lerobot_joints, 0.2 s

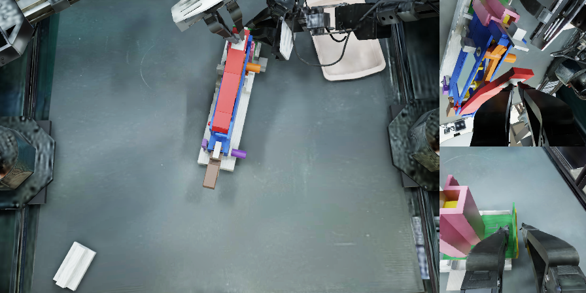R joints -47 17 39 -54 -35 33, 271 -70 57, 21 85 -49, 97 -25 -1, 11. L joints 30 23 -21 -27 72 -71, 177 -38 201, -25 -45 -86, 31 -88 37, 0. Camera -199 8 874, 24 0 -97, -4 -100 -1
{"right_j1.pos": -46.8, "right_j2.pos": 16.7, "right_j3.pos": 38.9, "right_j4.pos": -54.3, "right_j5.pos": -35.3, "right_j6.pos": 32.6, "right_grip.pos": 18, "left_j1.pos": 30.4, "left_j2.pos": 23.2, "left_j3.pos": -21.1, "left_j4.pos": -27.3, "left_j5.pos": 72.2, "left_j6.pos": -70.7, "left_grip.pos": 0}

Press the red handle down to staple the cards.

{"right_j1.pos": -46.8, "right_j2.pos": 16.7, "right_j3.pos": 38.9, "right_j4.pos": -54.3, "right_j5.pos": -35.3, "right_j6.pos": 32.6, "right_grip.pos": 16, "left_j1.pos": 30.8, "left_j2.pos": 23.9, "left_j3.pos": -20.2, "left_j4.pos": -27.9, "left_j5.pos": 70.8, "left_j6.pos": -69.6, "left_grip.pos": 0}
